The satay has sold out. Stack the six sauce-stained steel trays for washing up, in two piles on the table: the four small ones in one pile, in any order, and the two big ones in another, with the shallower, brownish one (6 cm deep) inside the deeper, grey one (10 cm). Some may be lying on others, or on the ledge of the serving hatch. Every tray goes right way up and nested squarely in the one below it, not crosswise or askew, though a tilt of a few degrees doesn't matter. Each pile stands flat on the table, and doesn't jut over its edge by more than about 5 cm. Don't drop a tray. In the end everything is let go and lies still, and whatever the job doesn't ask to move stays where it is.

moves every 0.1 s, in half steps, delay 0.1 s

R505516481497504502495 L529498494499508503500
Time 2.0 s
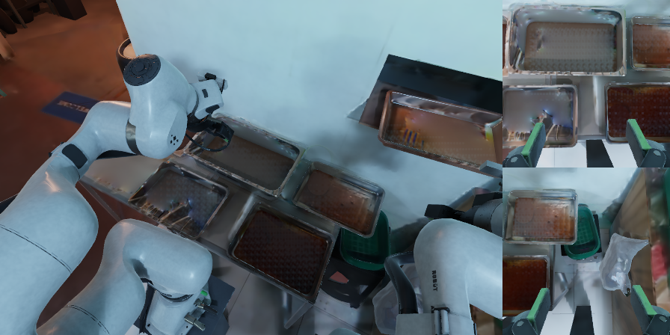C552 R617640318524587544590497456091e537599190 L477641389522588542590498457091e425598249

R511532461494508506495 L559496490498514508500
R512538451492510507500 L572494487498518508500
R517544439491512508494 L591492485496522509492
R517546431491512508494 L598490485495524510492
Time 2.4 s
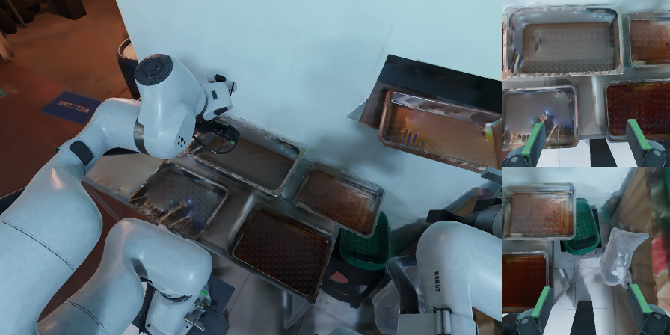C552 R619645313522589539588499453082e535600190 L485641388521589540586503449086e424595252

R517550424490512506495 L606488483495524510494
R514538438493508504500 L585490486495518508500
R513540436493508504495 L587490485492518507500
R514542433491508505495 L590490483493518509500
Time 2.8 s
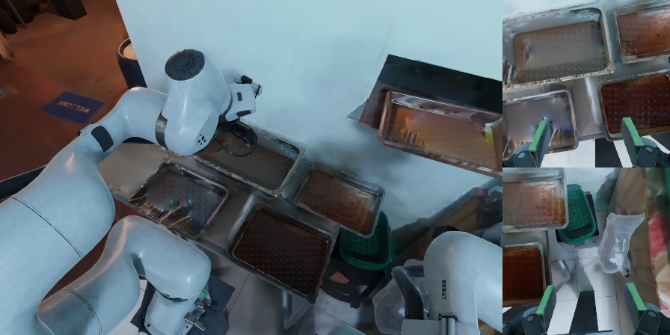C552 R621650306520592535585501448079e532601190 L496640386520590538580507441083e424591257

R517548427490510506500 L602490479493522509500
R515538440493508504500 L585492482493518509500
R514540438493506504495 L586492481493518509493
R515542435491506505495 L591492480493520509493
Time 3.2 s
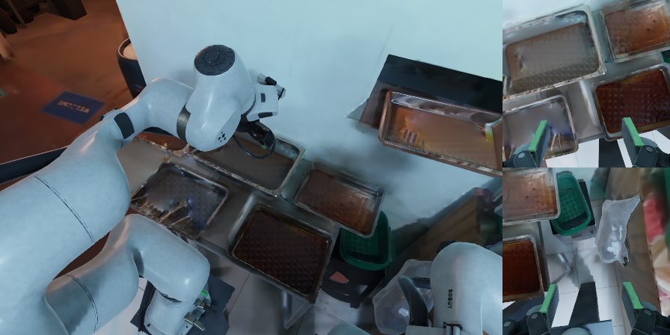C552 R623656298518594530582503443074e529603191 L508640385519591536574511433083e426586263

R515548428490508506500 L600490477495522510493
R511538440493506504500 L583492478495518508500
R512540439494506506495 L585492479495520510500
R513542436492508507495 L588492480495520510500
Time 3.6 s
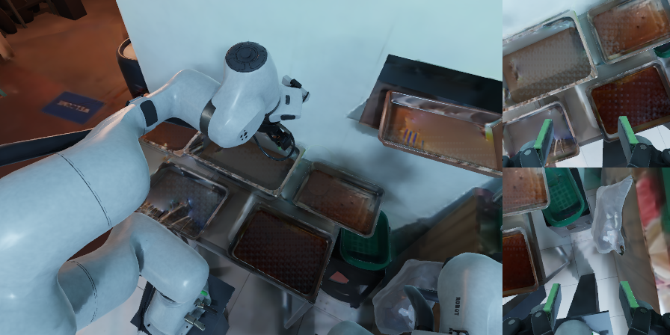C552 R625663290515596525579504439066e525603193 L521639382518592534565515426076e430581271

R515548428492508507495 L598490476496524512500
R512538442494506506500e481512504 L579492480497520511500
R511536444494506506500e486508504 L580492482497522511492
R510534450494504506500 L581490484498522513492
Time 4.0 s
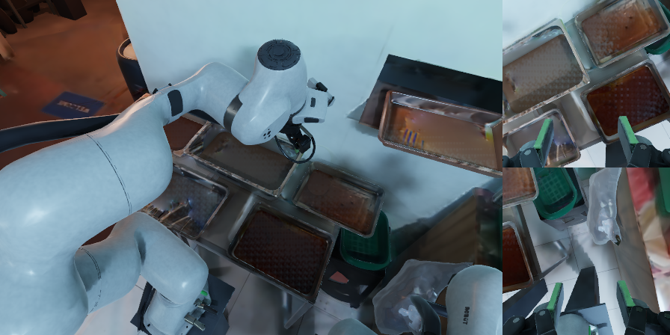C552 R627668283512597523576505435063e524604194 L533638380518593533558517420074e434578276

R510536447492504507500 L589488481500526516494
R508530455493504504500 L574490483501520513500
R506522468495502503500 L578492486502522515500
R504514479 L579492488502522515500
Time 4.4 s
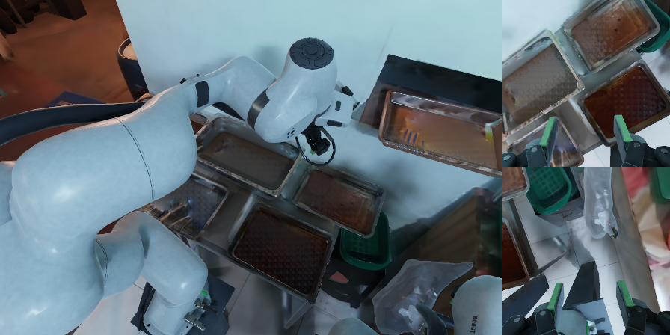C552 R628672278510597521574506433063e523604195 L545637378517593532549520415067e439575282

R502508485 L588490487503526517500
R503506486 L573490489502522515500
R503506486 L575490490504522514492
R503506489 L580490489505522516492
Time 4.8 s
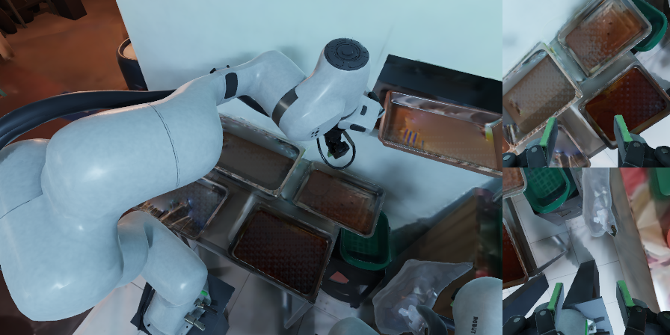C552 R628672277510598520574506433063e522603195 L556636376516594532539524411066e446572289

R502504492e505504492 L590488486505526516494
R500502496e505506490 L574490488504520514500
L577490489505522513500
R498498504 L581490491507522515500
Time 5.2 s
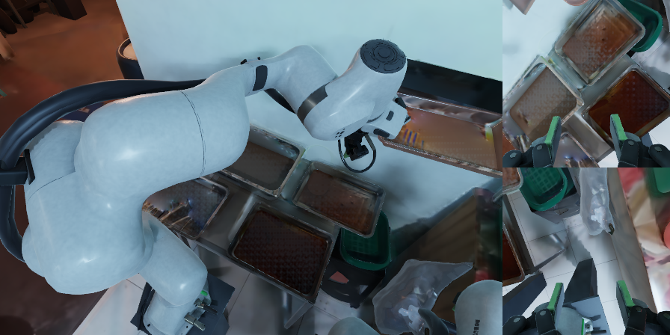C552 R628673275510598519574506433063e522604195 L569635373514593533527529408060e453571296

R497498507 L591488488507526515500
R497498507 L574490488505520513500
R499498505 L578490490505522513492
R499498503 L581490491507522512492
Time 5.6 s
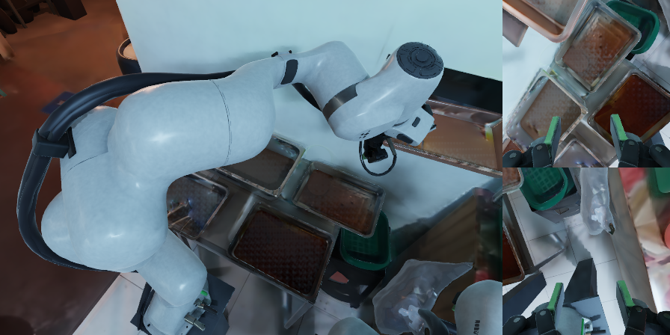C552 R628673276509598519575506434063e523604195 L581635371514593535516533407055e461572303

L592488489508524514493
L575490490507520512500
Re504508488 L580490489507520512500
Re506508487 L584490492507522512500
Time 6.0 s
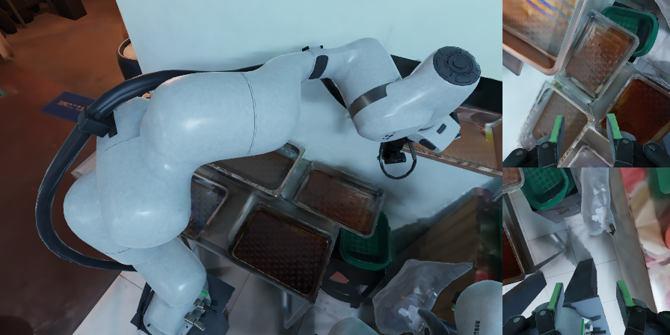C552 R628673276510598519575506434063e523604194 L591634370514592537506537407052e468573309

L593488488510524513500
L578490490506520510500
L581490491506520510493
L584490492509522511493
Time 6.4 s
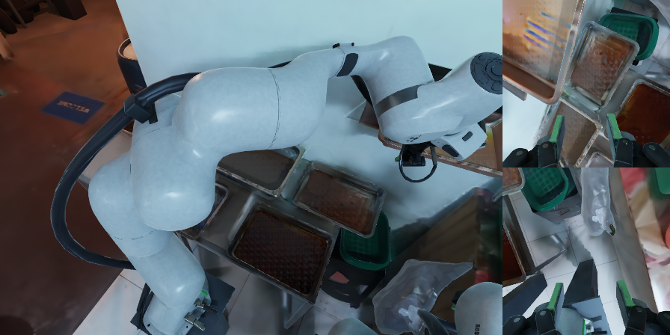C552 R628673276510598520574506433063e524605193 L603633367514591539496540409050e476576315

L594486490511526510494
L578488490508520509500
L582490488508520509500
L582490493509520511500
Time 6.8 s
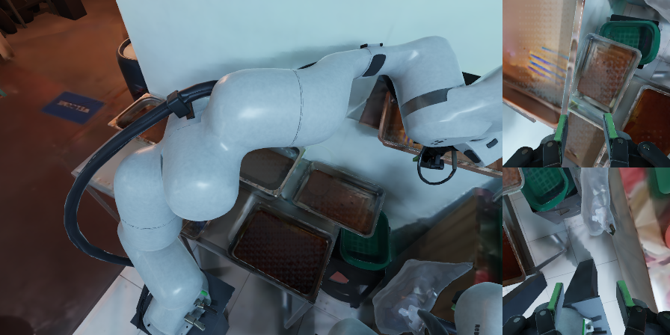C552 R628673276510598519574506433063e524605192 L614632366516589542485544411045e485581320

Re508504490 L584488492511522510500
Re507506489 L576490491508520509500
L566492493507516508494
R498496504 L555490498506514506494
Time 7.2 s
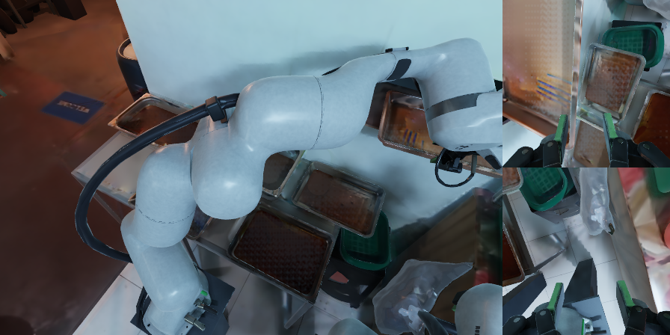C552 R628673276510598519574506433063e525605192 L626632363518588544475547416041e495587323

R499496503 L544490499506512506495
L535490500506510506500
L527490502506508506500
L523490503508506505500
